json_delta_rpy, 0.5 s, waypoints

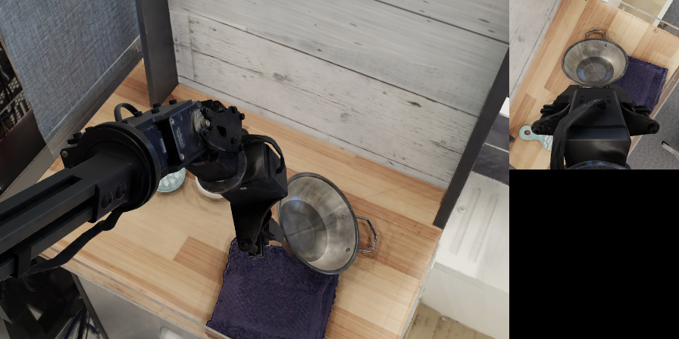R 282 -9 96, 34 -23 -91, -84 -50 -19, 36. Camera 15 -142 572, 51 28 -82, 48 -88 0

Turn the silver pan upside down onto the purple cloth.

{"arm": {"position": {"x": -14.9, "y": -13.4, "z": 51.8}, "rotation": {"roll": 30.5, "pitch": 9.4, "yaw": -6.1}, "grip": 0.50}}
